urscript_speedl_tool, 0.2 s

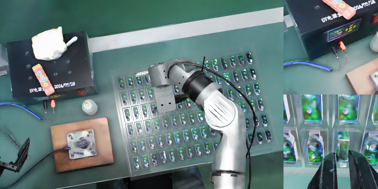R 42 1077 213, -3 99 17, -98 1 -22, 8. L -287 877 43, 25 55 79, 96 -3 -28, 82. Camera 1101, 0 99 15, 100 0 0

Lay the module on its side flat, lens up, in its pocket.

speedl(in_tool([-0.013, 0.009, -0.062, -0.21, 0.16, 0.43]), a=5) # right
rq_move(255) # right
speedl(in_tool([0.064, 0.080, 0.129, -0.32, 0.68, 0.81]), a=5) # left
rq_move(0) # left
